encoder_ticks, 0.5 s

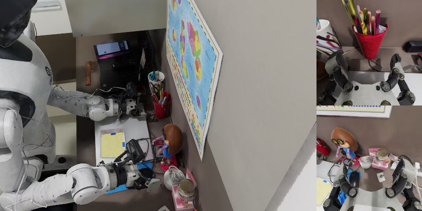R joints -86 -75 122 -126 -49 -26 61, 456 -353 245, 93 24 -29, 25 -97 -1, 120. L joints 88 -96 -65 -91 95 26 -5, 507 92 77, 99 3 -14, 3 -100 0, 109. Camera 368 -870 1118, 13 67 -73, 98 -18 1
1065,1193,3431,610,1495,1755,2737,120,3051,956,1304,1017,3131,2340,1996,109

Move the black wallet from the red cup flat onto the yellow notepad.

1065,1193,3431,610,1495,1755,2737,120,2914,914,1286,1164,3106,2384,2006,108
